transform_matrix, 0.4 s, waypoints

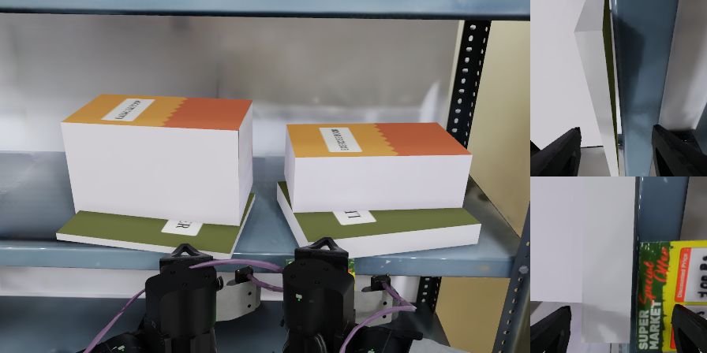R 260 -58 385, 98 -19 -1, -3 -6 -100, 65. L 261 140 378, 98 20 -2, -3 3 -100, 45. Camera -355 19 802, 91 2 -42, 2 -100 1
right matrix: -0.187 -0.025 0.982 0.260 -0.980 -0.062 -0.188 -0.058 0.065 -0.998 -0.013 0.385; gripper: 0.065
left matrix: 0.198 -0.025 0.980 0.261 -0.980 0.033 0.198 0.140 -0.037 -0.999 -0.018 0.378; gripper: 0.045

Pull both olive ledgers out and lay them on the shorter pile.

right matrix: -0.167 -0.005 0.986 0.282 -0.986 -0.014 -0.167 -0.061 0.015 -1.000 -0.002 0.392; gripper: 0.023
left matrix: 0.164 -0.011 0.986 0.283 -0.986 0.011 0.164 0.137 -0.013 -1.000 -0.009 0.383; gripper: 0.000
